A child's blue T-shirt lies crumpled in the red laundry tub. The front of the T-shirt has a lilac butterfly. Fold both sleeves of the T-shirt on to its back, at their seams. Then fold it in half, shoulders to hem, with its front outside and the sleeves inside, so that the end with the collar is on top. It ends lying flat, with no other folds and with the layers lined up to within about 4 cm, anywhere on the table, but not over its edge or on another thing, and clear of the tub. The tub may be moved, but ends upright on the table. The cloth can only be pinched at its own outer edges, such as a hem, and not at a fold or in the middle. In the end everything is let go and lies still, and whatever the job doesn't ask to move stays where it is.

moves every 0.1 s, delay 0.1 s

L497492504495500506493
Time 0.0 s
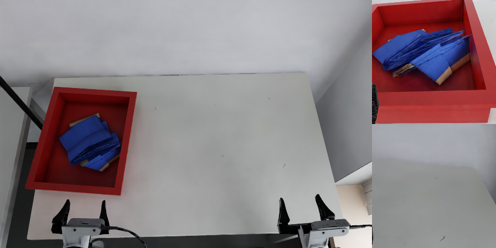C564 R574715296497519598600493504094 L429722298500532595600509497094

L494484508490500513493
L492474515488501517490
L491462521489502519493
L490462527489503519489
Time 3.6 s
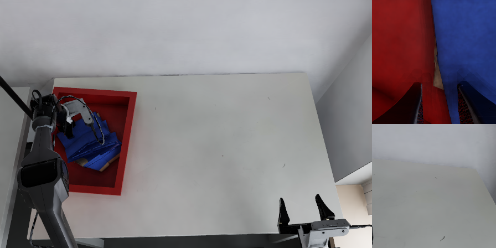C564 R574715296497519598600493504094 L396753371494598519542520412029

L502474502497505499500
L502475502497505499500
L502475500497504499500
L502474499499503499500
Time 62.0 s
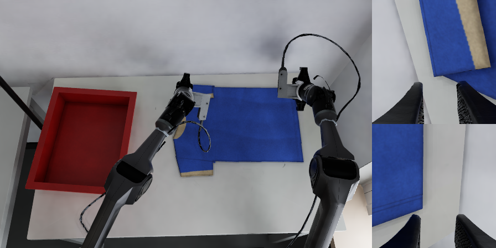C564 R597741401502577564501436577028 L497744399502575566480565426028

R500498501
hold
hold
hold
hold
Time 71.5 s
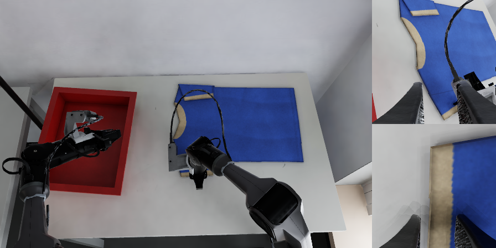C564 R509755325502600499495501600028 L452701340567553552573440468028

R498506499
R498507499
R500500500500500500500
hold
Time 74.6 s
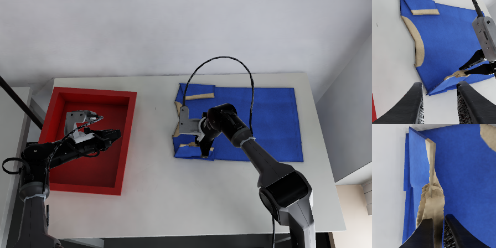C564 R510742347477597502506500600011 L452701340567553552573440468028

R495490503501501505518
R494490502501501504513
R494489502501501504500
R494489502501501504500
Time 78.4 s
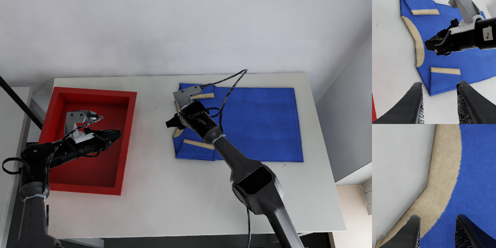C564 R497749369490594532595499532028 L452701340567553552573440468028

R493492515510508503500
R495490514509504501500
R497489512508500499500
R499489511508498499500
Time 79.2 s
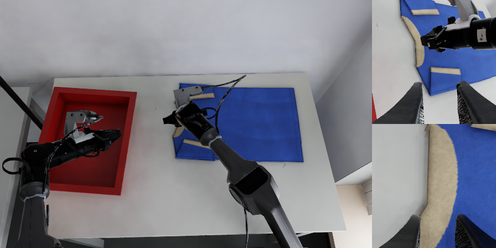C564 R496749372491592538598500522028 L452701340567553552573440468028

R498494504503499500500
R499496502
R500497500
R501498500
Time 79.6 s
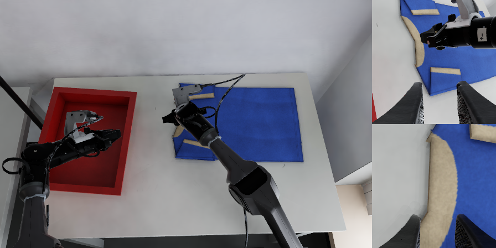C564 R495748373491591541597499523028 L452701340567553552573440468028

hold
hold
hold
hold
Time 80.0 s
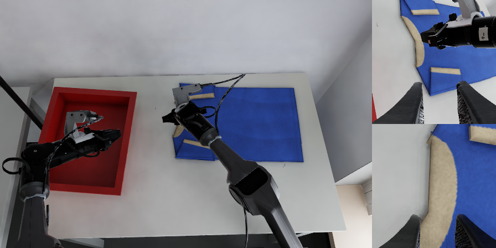C564 R495747373491591541597499523028 L452701340567553552573440468028

R500503501
R500506503
R499508504
R499510506
R500512506500501500500
R501513505
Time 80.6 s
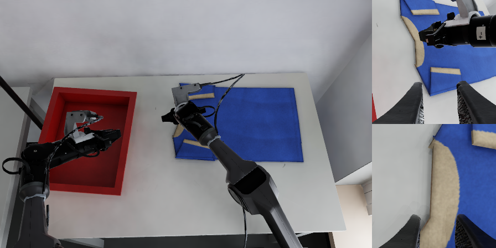C564 R494748375490590542597500523028 L452701340567553552573440468028

R501513506
R500512507
R500511508
R501511507
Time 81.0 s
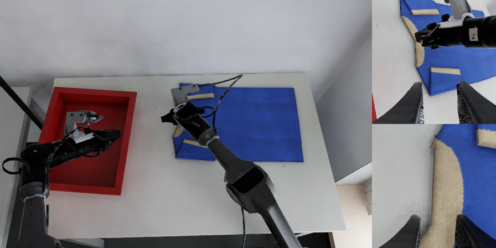C564 R494751376491590542597499523028 L452701340567553552573440468028

R502511507
R503510505499502499500
R504510503
R504509501
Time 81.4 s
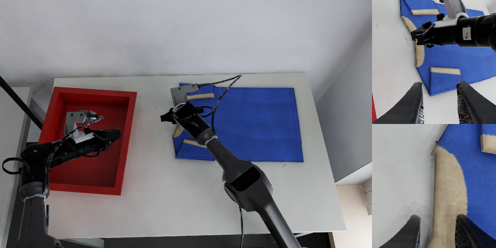C564 R493753378491590542597499523028 L452701340567553552573440468028

R503509501
R503510501
R503511501
R503512501
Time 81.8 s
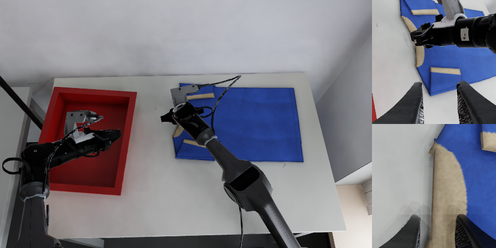C564 R494754378491590542597499523028 L452701340567553552573440468028

R503512501
R503512501
R503512501
R503513500
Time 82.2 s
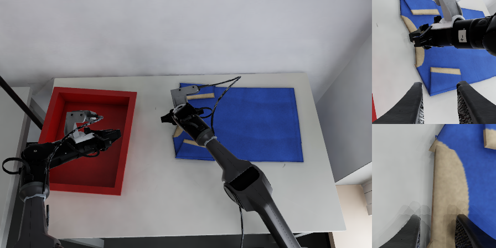C564 R493756378491590543597499523028 L452701340567553552573440468028

R503515499
R504517498
R504518498
R504520497497501499500
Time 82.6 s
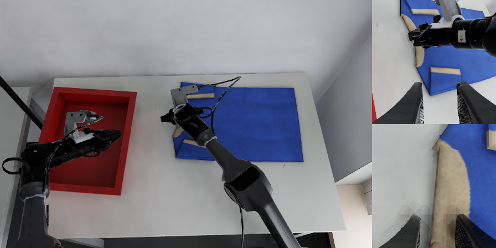C564 R493756379490589544597499523028 L452701340567553552573440468028

R505522497497502499500
R505524497497502499500
R500500500500500500500
R500500500
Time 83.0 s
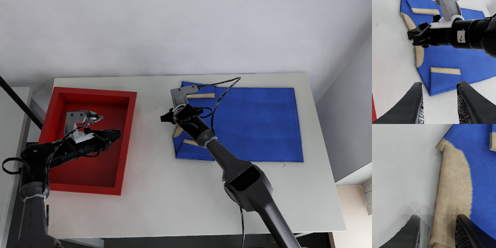C564 R493756379489588546597500523028 L452701340567553552573440468028

R501503499
R501503499
R500504499500500500472
R500504499500500500472
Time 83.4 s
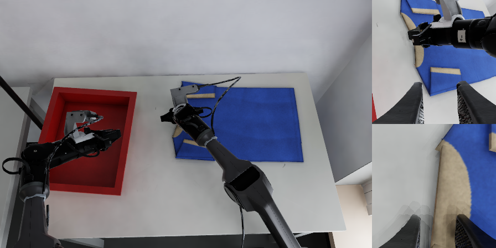C564 R493755379490588546597500523021 L452701340567553552573440467028

R500503500500500500486
R500503499499500500489
R500503499499500500489
R500502499500500500489
R501502500
R501502500
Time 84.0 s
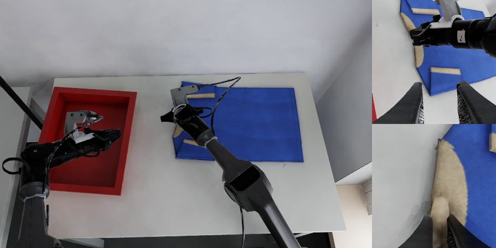C564 R493756379489588546597500523012 L452701340567553552573440467028

R501502499
R501502499
R501502499
R500502500
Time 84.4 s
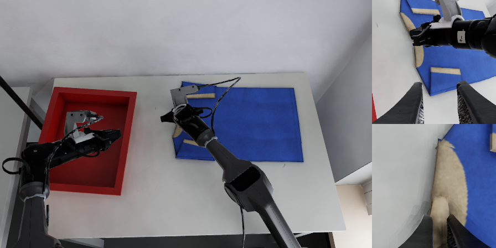C564 R493756379489588546597500524012 L452701340567553552573440467028

hold
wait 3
R504487500502502506490
R508472500506503511490
R521455501507506516490
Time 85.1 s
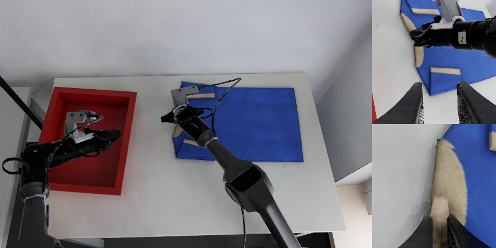C564 R494755378488588546597501523012 L452701340567553552573440467028

R529438503508508519490
R536427504508508519490
R539426504508507518490
R541431503507505516490
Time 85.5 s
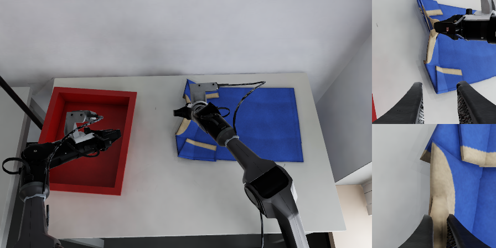C564 R504740377479583551598516514012 L452701340567553552573440467028

R543435503507504515490
R546440503507505514490
R550443504507505514490
R545452504507505512490
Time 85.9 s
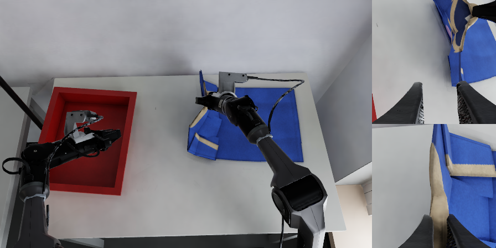C564 R520722377471578555595529509012 L452701340567553552573440467028

R540461503506504509490
R535467501504503508490
R523476501503502506490
R526486501502502507490
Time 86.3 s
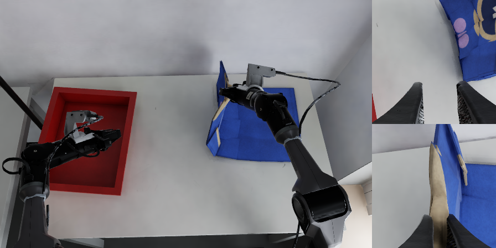C564 R534711377468574559593536505012 L452701340567553552573440467028

R531494501501503507490
R538498502500503507490
R527497503501502506490
R525501502501502506490
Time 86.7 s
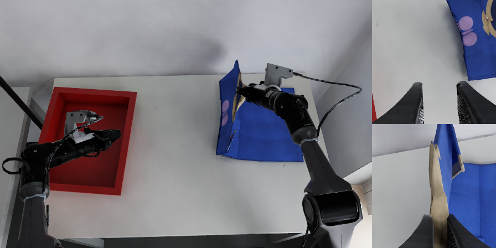C564 R545710377467573559592540502012 L452701340567553552573440467028

R527506501501502506490
R533511501500502507490
R526508503500502506490
R526506502501502507490
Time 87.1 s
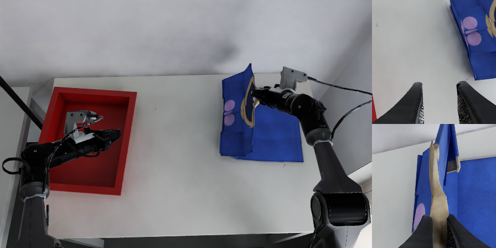C564 R556714376466573559591542500012 L452701340567553552573440467028

R529507501502502507490
R535511500502503508490
R526507501502503507490
R523510502502502508490
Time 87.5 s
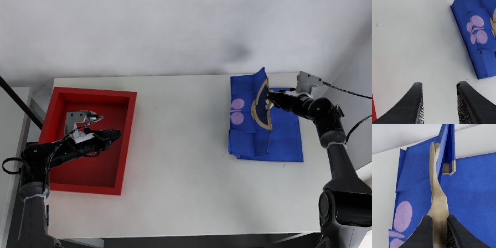C564 R567717375465572560589545498012 L452701340567553552573440467028

R524516502501500509490
R529522501501500510490
R520519501500500509490
R516521501500500510490
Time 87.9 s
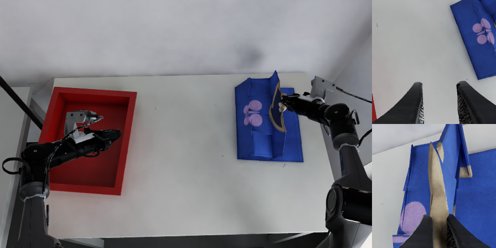C564 R578722374463570562587548498012 L452701340567553552573440467028

R516524501499500512490
R517528500499500513490
R513523499499500512490
R509518500500500512490
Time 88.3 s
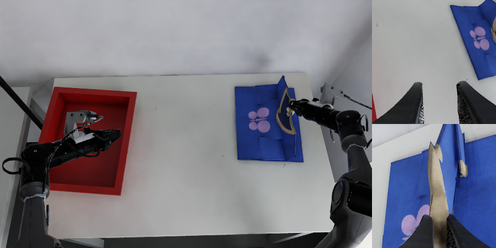C564 R586730374461569561585552495012 L452701340567553552573440467028

R506514500501500513490
R505512500501500513490
R503509501501500512490
R500507501501500512490
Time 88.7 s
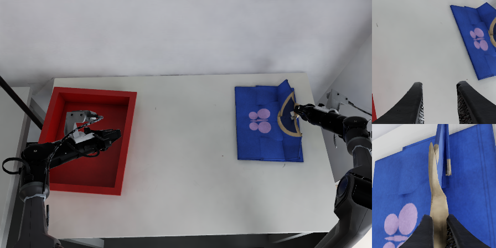C564 R592737373459567561582557493012 L452701340567553552573440467028

R497504501501499511490
R496501502502499511490
R496500502502499511490
R496499503502499511490
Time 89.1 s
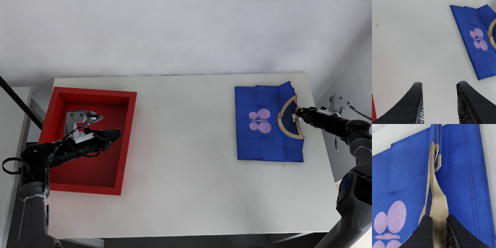C564 R594740373458567561581559492012 L452701340567553552573440467028

R496498503502499510490
R494496504503499510490
R492494504503498509490
R490492504503498509490
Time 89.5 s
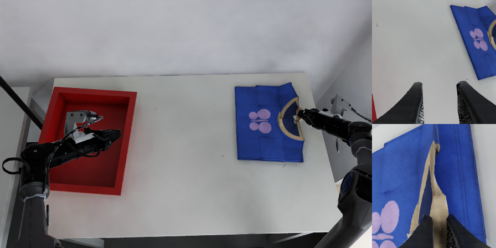C564 R596742372457567561580560491012 L452701340567553552573440467028

R490491504503498509490
R490491503503499509490
R490492503503499509490
R491493503502499507490
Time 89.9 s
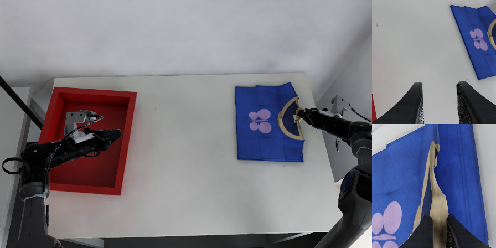C564 R596742373455565561578562492012 L452701340567553552573440467028

R494495502502499505490
R497497501501500503490
R498498501
hold
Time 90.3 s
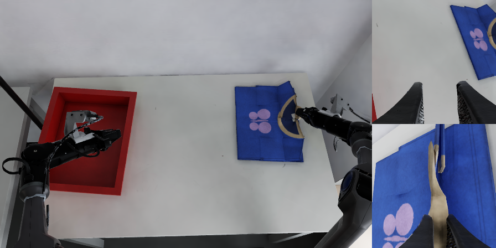C564 R594740373452562562575566493012 L452701340567553552573440467028

hold
hold
hold
hold
R500500500500500500517
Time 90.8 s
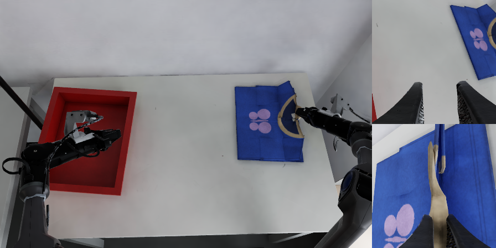C564 R594740373452562562575566493012 L452701340567553552573440467028

R499500500500500500517
R511484502497499500513
R522469504495499500500
R524473494492497493500
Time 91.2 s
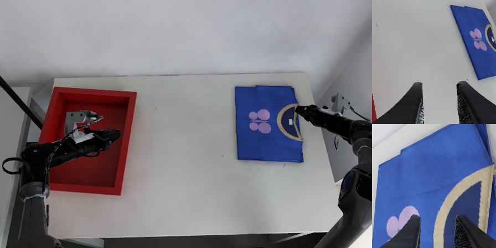C564 R595737374451562561574566493028 L452701340567553552573440467028

R522487482491495486500
R509484471494494481500
R501470467499494477500
R495459463503495476500
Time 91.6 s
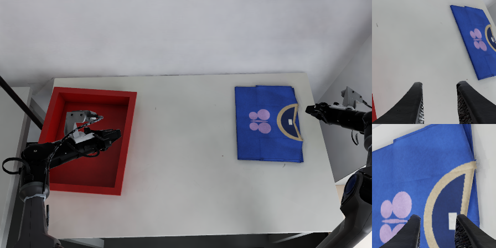C564 R600731368455572553583556494028 L452701340567553552573440467028

R491456461506495475500
R490462460507496475500
R492466459509496475500
R497478469508497479500
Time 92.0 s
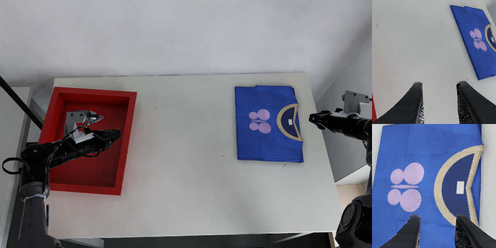C564 R595715353468578553594535504028 L452701340567553552573440467028

R502489480506498483500
R505497490504500487500
R507501495503501489500
R508502498503502490500
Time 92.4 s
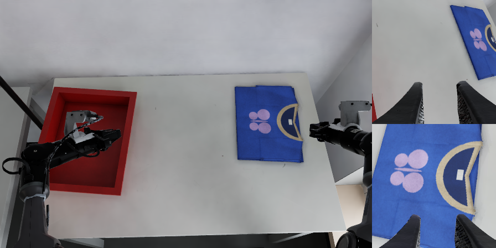C564 R592708344476579556597521511028 L452701340567553552573440467028

R509502500504502491500
R509502501504502492500
R509501501504502492500
R510501501503501492500
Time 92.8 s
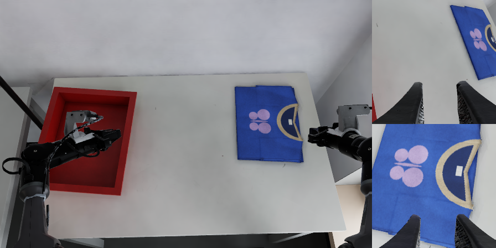C564 R591707341479579557598517513028 L452701340567553552573440467028

R511503504503502492500
R511505506502502494500
R511506508502503495500
R512506509502503495500
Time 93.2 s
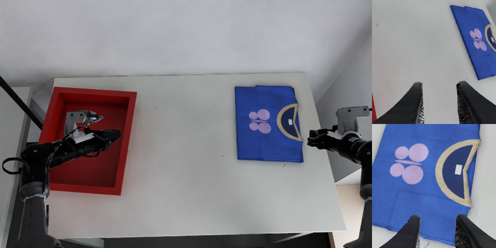C564 R590706339480579558598514514028 L452701340567553552573440467028

R512505509502503495500
R512505510502503495500
R510505509502503496500
R508505507501502497500
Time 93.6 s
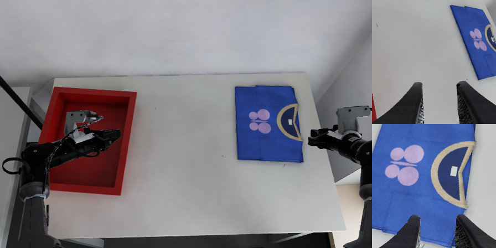C564 R592707340483579559598511513028 L452701340567553552573440467028

R505504504
R503502502
hold
hold
